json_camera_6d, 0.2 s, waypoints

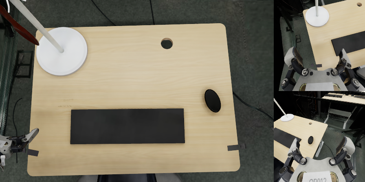R 418 62 595, -39 -83 41, 91 -40 7, 126. L -367 99 695, 21 -65 73, 97 22 -8, 126. Camera 873, -1 -19 -98
{"right": {"position": [0.418, 0.062, 0.595], "rotation": [-0.103, -0.402, -0.910, 0.915, -0.398, 0.072], "gripper": 0.126}, "left": {"position": [-0.367, 0.099, 0.695], "rotation": [0.111, -0.725, -0.680, 0.971, 0.224, -0.080], "gripper": 0.126}}

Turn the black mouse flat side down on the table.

{"right": {"position": [0.416, 0.061, 0.598], "rotation": [-0.133, -0.406, -0.904, 0.905, -0.422, 0.057], "gripper": 0.126}, "left": {"position": [-0.367, 0.099, 0.695], "rotation": [0.111, -0.725, -0.680, 0.971, 0.224, -0.080], "gripper": 0.126}}
